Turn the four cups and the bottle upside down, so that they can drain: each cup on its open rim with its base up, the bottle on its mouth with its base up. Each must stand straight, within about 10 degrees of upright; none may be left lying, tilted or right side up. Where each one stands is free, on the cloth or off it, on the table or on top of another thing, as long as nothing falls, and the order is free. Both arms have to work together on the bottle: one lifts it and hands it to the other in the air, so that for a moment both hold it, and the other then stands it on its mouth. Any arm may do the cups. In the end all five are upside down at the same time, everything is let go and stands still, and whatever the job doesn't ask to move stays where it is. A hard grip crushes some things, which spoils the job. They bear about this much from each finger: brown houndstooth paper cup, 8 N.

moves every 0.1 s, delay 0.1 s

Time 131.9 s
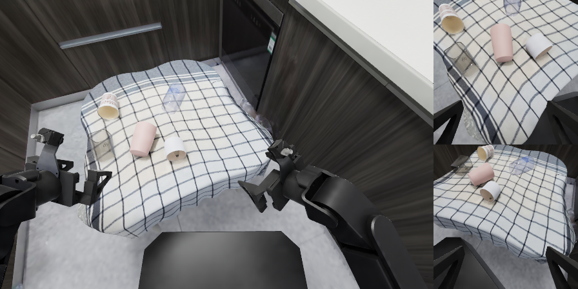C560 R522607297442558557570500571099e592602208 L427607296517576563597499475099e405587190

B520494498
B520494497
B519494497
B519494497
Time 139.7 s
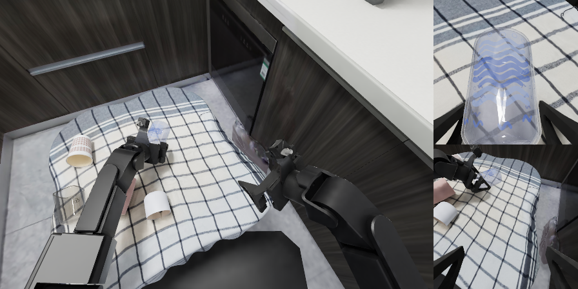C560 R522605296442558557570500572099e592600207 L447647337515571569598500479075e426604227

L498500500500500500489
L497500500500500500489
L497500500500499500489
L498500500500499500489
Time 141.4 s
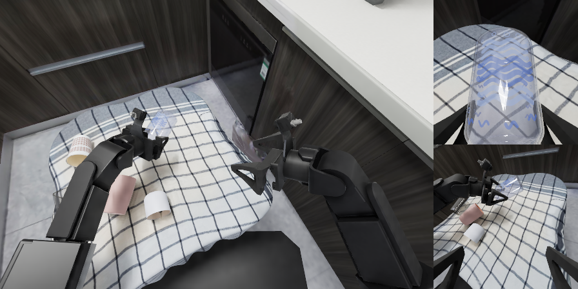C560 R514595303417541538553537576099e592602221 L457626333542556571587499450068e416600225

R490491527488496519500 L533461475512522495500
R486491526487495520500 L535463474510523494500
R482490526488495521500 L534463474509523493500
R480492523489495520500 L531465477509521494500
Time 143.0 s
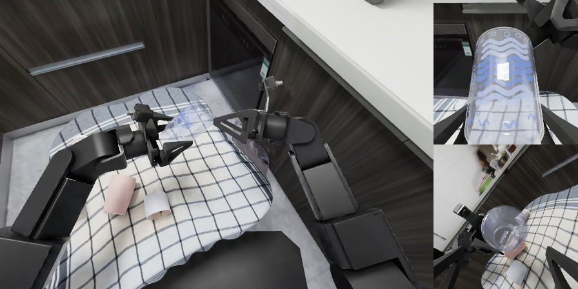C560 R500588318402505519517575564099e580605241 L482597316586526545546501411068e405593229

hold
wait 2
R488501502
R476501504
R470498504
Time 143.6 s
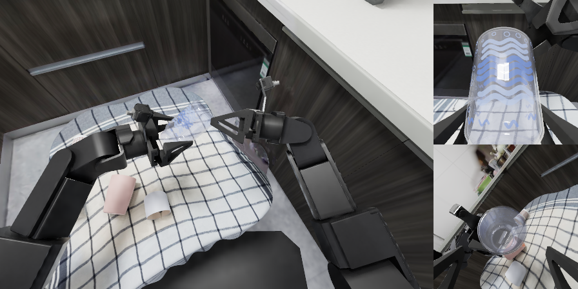C560 R496588319402506520518574564099e577605242 L482597316586526545546502411068e405593229

R473499504
R480502505
R484502504
R488501503
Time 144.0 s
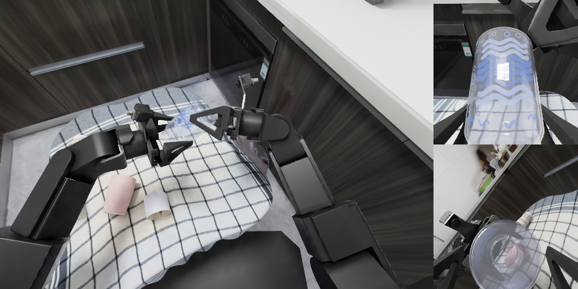C560 R487588321402505519517574565099e570606245 L482597316586526545546502411068e405593229

R491501502
R495501501499501501494
R499501500499501501494
R500501499500500500489e504500500
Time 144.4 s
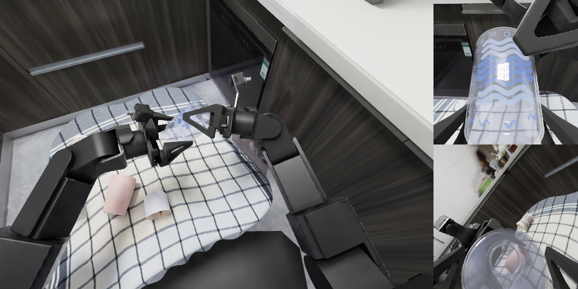C560 R484588322402504520516575564093e568606246 L482597316586526545546502411068e405593229

R501502499500500500489
R502503498500500499489
R504502500500500499489
R504502500500500500489
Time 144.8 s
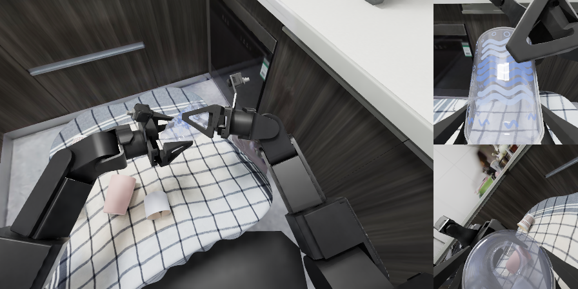C560 R483588321402504520516575564076e568606247 L482597316586526545546502411068e405593229

R504502501500501500489
R503502500500500500489
R502501500500500500489
R502501500500500500489
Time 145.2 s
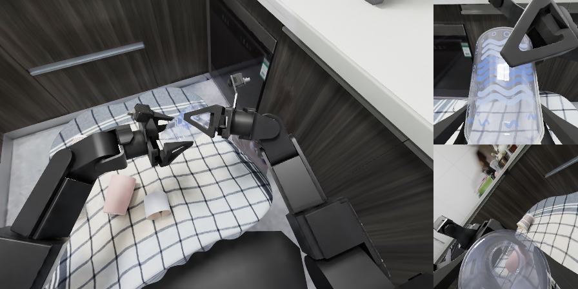C560 R484588321402504520516575564068e568606247 L482597316586526544545502411068e405593229

R501501500500500500494
R501502500500500499494
R501501500500500499494
R501501500500500500505
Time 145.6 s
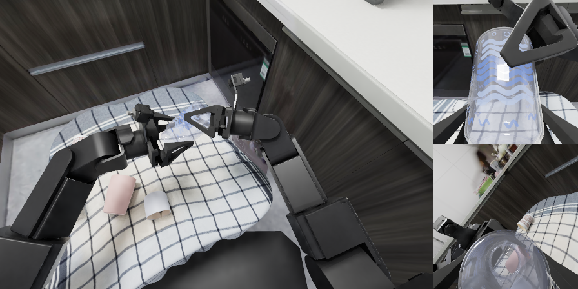C560 R484588321402504520516575564067e569606247 L482597316586526544545502411068e405593229

hold
hold
L500501500500500500532
L500501500500500500532
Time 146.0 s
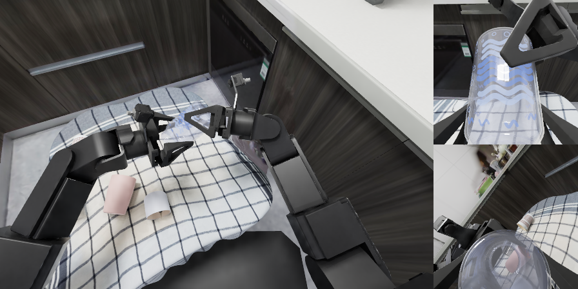C560 R484588321402505520517575564067e569606247 L482597316586526544545502411079e405593229

L500501500500500500521
R497498500
R497498500
R498499500
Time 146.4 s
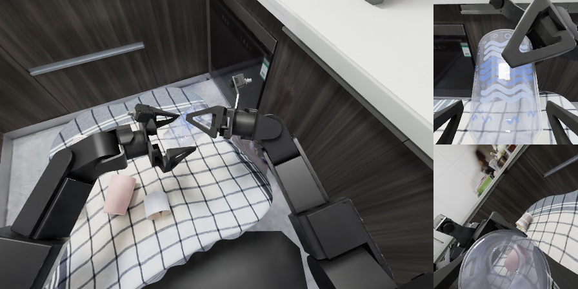C560 R485589321402505520517575564067e570606247 L482597316586526544545502411099e404592228

R498499500
R498499500 L491498495
R498499500 L481495490
R498499500 L465490484
L459489478
R496507501502500495500 L457486479
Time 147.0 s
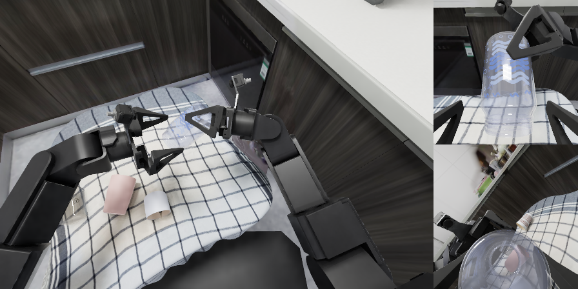C560 R484589321402505520517575564067e569606247 L471593311586525544545502411099e397587224

R493514501505500491500 L459483482
R489520501508498486500 L467486487
R485524501510497482500e507495518 L474490490
R485527502511497480500 L488495494
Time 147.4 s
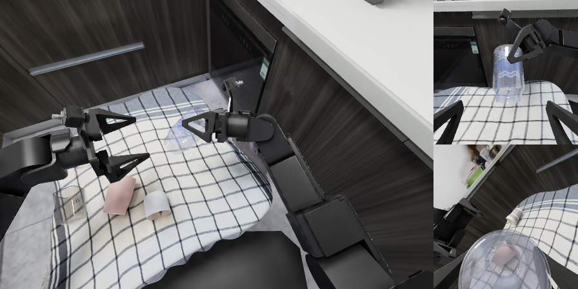C560 R480596322404520521529564571067e569605250 L458587306586526545546502411099e388578217

R487532501512496477500 L496500496
R489536501511497476500 L501501497
R489535501511497477500 L501501497
R489533501512497478500 L501501497
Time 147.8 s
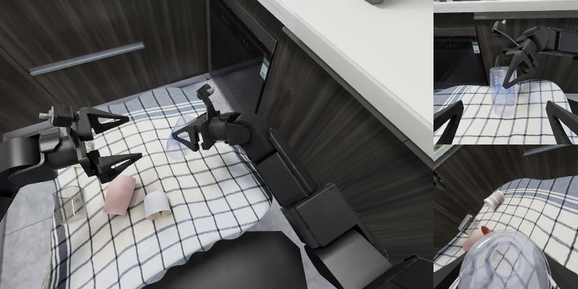C560 R475607323413543523542542580067e569603255 L456587306585526545546503411099e386576216

R488533501512497477500 L501501497
R488531500511497479500 L501500497
R486527499510497481500
R489522499508497485500
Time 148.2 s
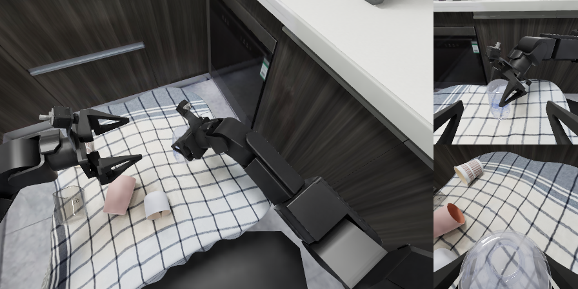C560 R472622324432565532550510586067e566601260 L456587306586526544546502411099e386576216

R491518499506497488500
R496518500504498492500
R495516500503499496500
R498515500502499497500
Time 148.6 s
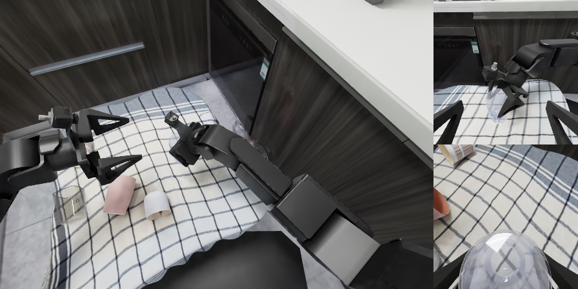C560 R470629325438570535549499587067e564601263 L456587305586526544546502411099e386576216

R497513498e502497506
R498510498e503497506
R501509499
R504506502
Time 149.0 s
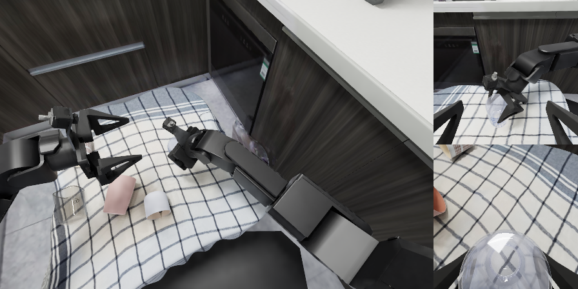C560 R468632324438570535548499588067e563600264 L456587305586526544546502411099e386576216

R504505502
R504503501
R504503501
R504503501
R504503501
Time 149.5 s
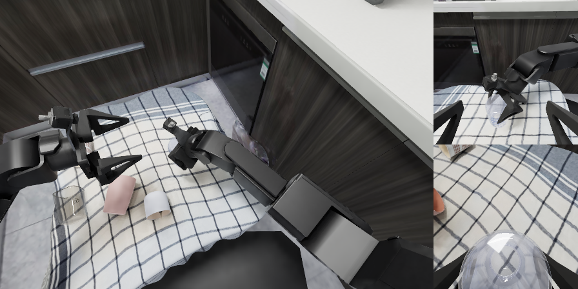C560 R468633324438570535548499588067e563600264 L456587305586526544546502411099e386576216

R504503501
R504503501
R504502501
R503502501
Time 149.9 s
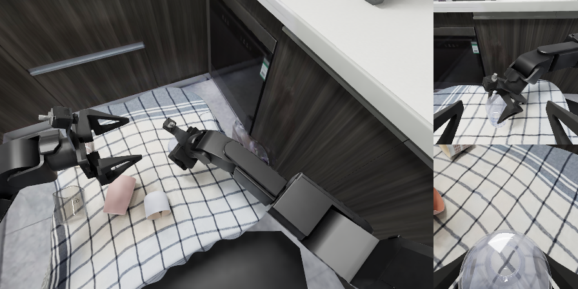C560 R469633324438570535548498588067e564600264 L456587305586526544546502411099e386576216

R502502500
R501502500
R501502500
R501502500
R501502499
R501502499
R501502500
R501502500
R501502500
R501502500
R501502500
R501502500500500499532
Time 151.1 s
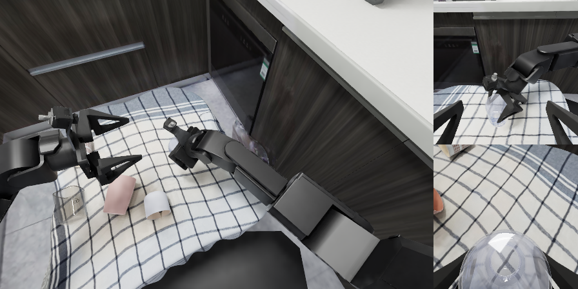C560 R469633324438570535548498588067e564600264 L456587305586526544546502411099e386576216

R501502500500500499532
R499499500500500501521
R494495499
R494495499
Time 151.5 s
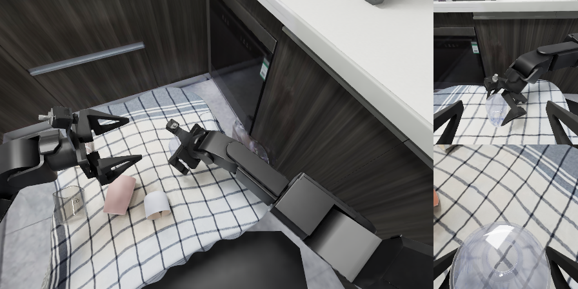C560 R471635324440572535548497588098e565600264 L456587305586526544546502411099e386575214

R494495499
R496496499
R501483496 L492506495500495500494
R506471494 L485510491500490501494
R511452493 L478518483499483501495
R519447493 L477518481499480500500
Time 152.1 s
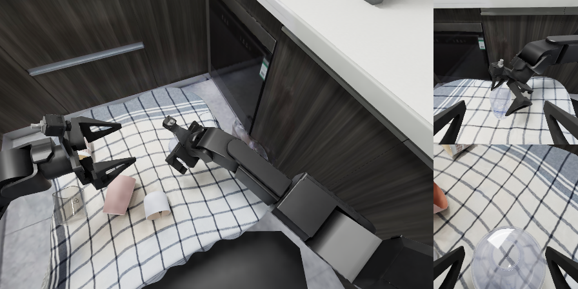C560 R471625322440572533547498588098e566600264 L450590303578528556558503418093e390575204

R517452497 L473521476498477499500
R509458499502501502500 L470520477499476500500
R504476501 L468520476499475499500
R501487503 L468521476499475500500
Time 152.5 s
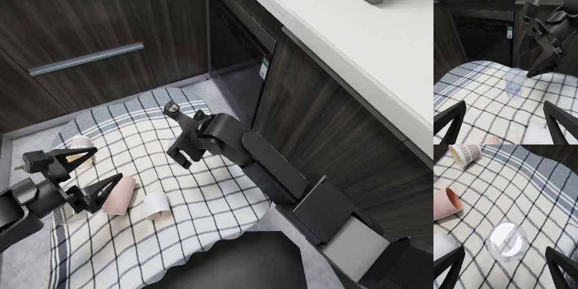C560 R475611319440572534547498588098e568600263 L437599294555529578582502442092e402577182

R502495504 L467522477499474500500
R502496503 L469522476499474499500
R502496503 L468523476498474499500
R502496503 L468523476498474499500
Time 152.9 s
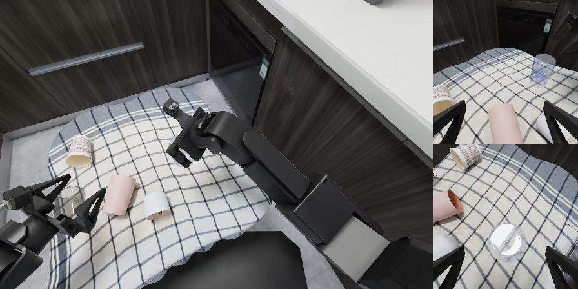C560 R475611320440572534548498588098e568600264 L425607286526530592596502472092e418578167

R501497503 L467525476498475499500
R501498502 L467527476498474499500
L465532476497474499500
L467533477498474497500
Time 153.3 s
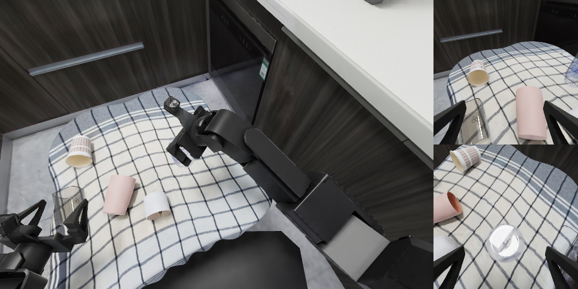C560 R475610320439572535548498588098e568600264 L409615276488531594599501512092e438581161

L469534484498476498500
L472533491498477498500
L481530504500485498500
L488529509500492498500
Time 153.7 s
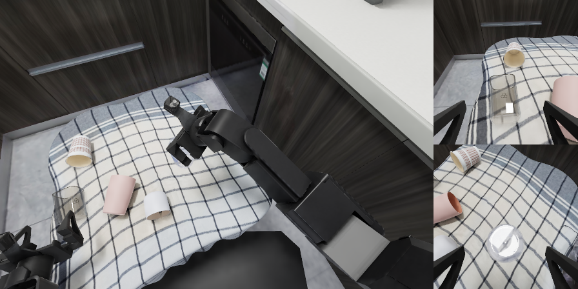C560 R475610320439571535548498588098e568600264 L398626270461533586591501541092e449585163

L494521507499497499500e495509511
L499510504e495504505
L504505504
L503503505
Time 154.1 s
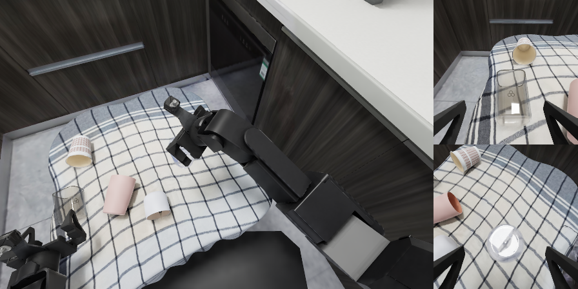C560 R475610320439571535548498588098e568600264 L395630271458534584589500545092e450588166

L503504504
L503503504
L501503503
L500502502
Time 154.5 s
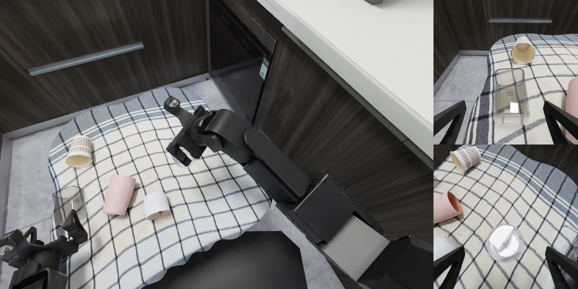C560 R475610320439571535548498588098e568600264 L396631271458534584590500544092e450588166

L500501502
L501501502
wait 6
L500512508
L500523516500499500500
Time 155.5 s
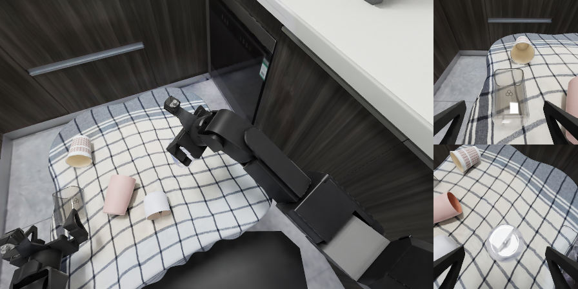C560 R476610320439572535548498588098e568600264 L396632272459534585590501543092e449590168

L497531520
L495531518500498498500
L492528511
L494522508e489506513
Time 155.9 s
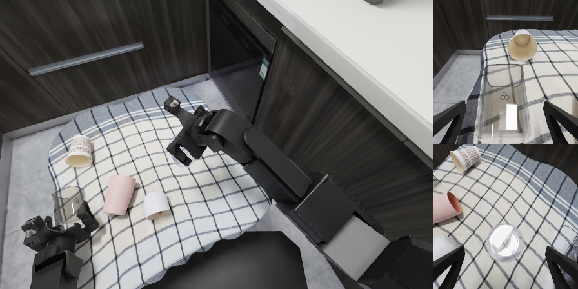C560 R476610320439572535548498588098e568600264 L395643280458533584589499545092e446595175

L496516504e489503508
L497512503
L498506502500500499494
L499503501500500500494
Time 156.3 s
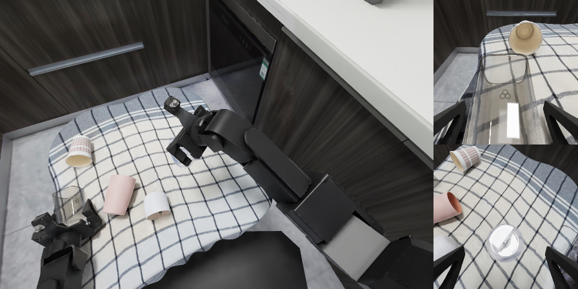C560 R476610320439572535548498588098e568600264 L394647282458534584589500545089e444596179

L498500499500499500489
L500501499500499499489
L500500499500500500489
L500500500500500500489
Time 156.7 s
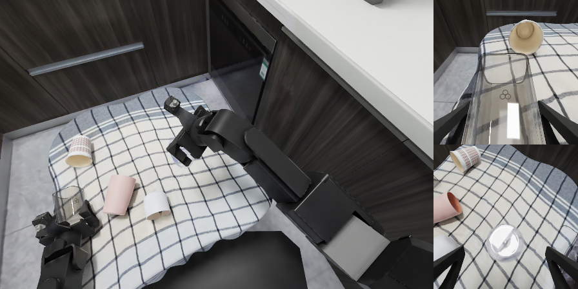C560 R476610320439572535548498588098e568600264 L393647282458534584589500545073e443596179

L500500499500500500489
L500500499500500500489
L500500500500500500489
L500500500500500500489
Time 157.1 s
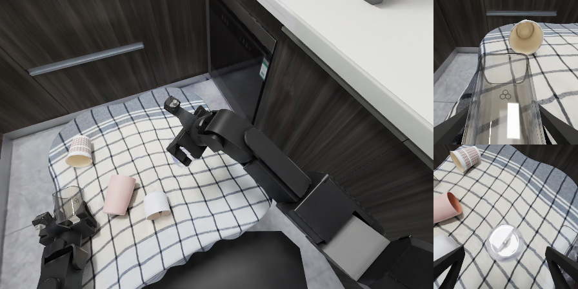C560 R476610320439572535548498588098e568600264 L393647282458534584589500545062e443596179

L500500499500500500494
L500500499500500500494
L500501499500500500494
L500501499500500500505
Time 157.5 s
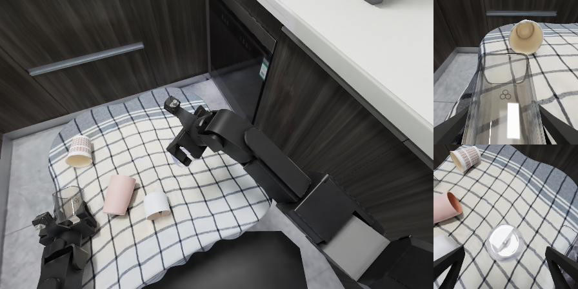C560 R476610320439572535548498588098e568600264 L393647282458534584589500545062e443596179

hold
hold
L501490501496499497500
L501480502492498495500
L501467502487497494500
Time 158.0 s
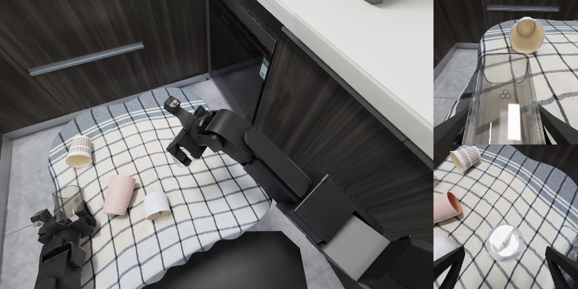C560 R476610320439572535548498588098e568600264 L394646283459543580589499546062e443596179

L502459502483495492500
L505453515484495491500
L509456526484495490500
L513463541485495490500
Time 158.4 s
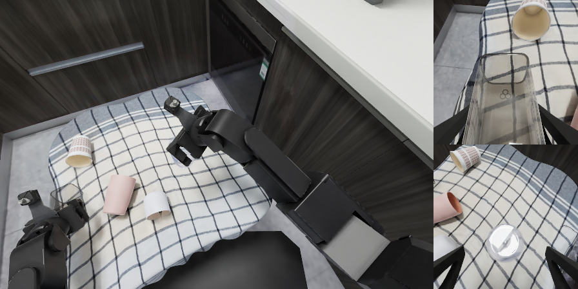C560 R476610320439572535548498588098e568600264 L397637282465576555584500554062e442599185

L515469546485496490500
L518481545484496488500
L517487543483496487500
L516495541482495485500
